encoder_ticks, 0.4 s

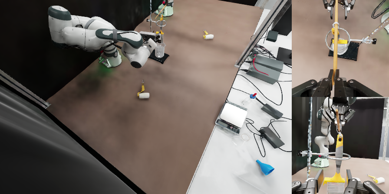R joints -101 62 87 -151 33 121 -126, 355 -334 302, -17 98 4, 98 17 4, 48. L joints -63 20 -1 -75 -4 112 17, 322 -141 421, 5 -29 -96, -98 -18 0, 6. Camera 844 -1138 868, -35 42 -84, 83 56 -6
899,2753,3041,331,2419,3428,612,48,1330,2281,2037,1195,2000,3318,2237,6

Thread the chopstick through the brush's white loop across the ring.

875,2726,3017,389,2370,3347,662,48,1327,2289,2038,1143,2005,3355,2237,0
